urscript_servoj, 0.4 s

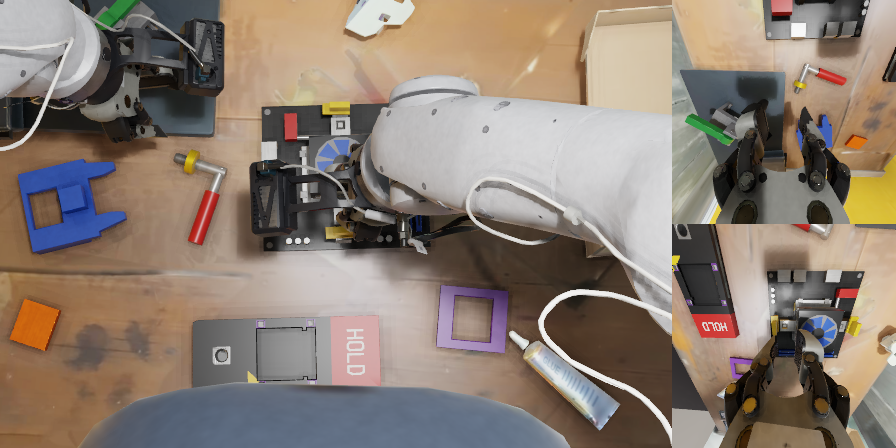R joints 30 -94 -65 -91 8 -19 10, 371 -5 98, -3 29 -96, 99 11 0, 24. L joints -27 -70 70 -79 10 -33 -1, 456 202 112, 2 -29 -96, -100 -8 0, 40. Camera 197 -6 1036, 16 1 -99, 6 -100 0
servoj([0.5237, -1.6451, -1.1353, -1.5806, 0.1423, -0.3348, 0.1710]) # right
rq_move(204) # right
servoj([-0.4665, -1.2199, 1.2253, -1.3777, 0.1770, -0.5696, -0.0188]) # left
rq_move(170) # left

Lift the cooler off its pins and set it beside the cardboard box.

servoj([0.4446, -1.5864, -1.1475, -1.3858, 0.0736, -0.4694, 0.0858]) # right
rq_move(90) # right
rq_move(167) # left
